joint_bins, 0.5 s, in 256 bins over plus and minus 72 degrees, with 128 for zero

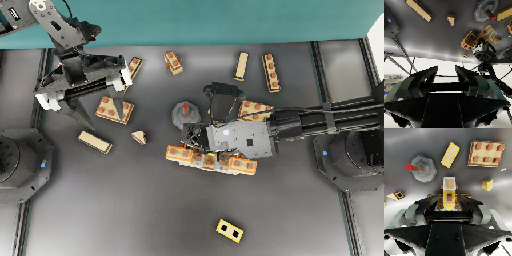R joints 1 16 13 -15 65 110, 43 -76 69, 24 -6 -97, -22 -98 0, 50. L joints 28 -8 12 -31 91 -77, 48 151 251, -49 -17 -85, 29 -96 2, 50. Camera -120 -7 704, 29 -2 -96, -3 -100 1

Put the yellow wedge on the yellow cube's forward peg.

127 112 127 135 144 144 212 128 128 128 128 128 128 212
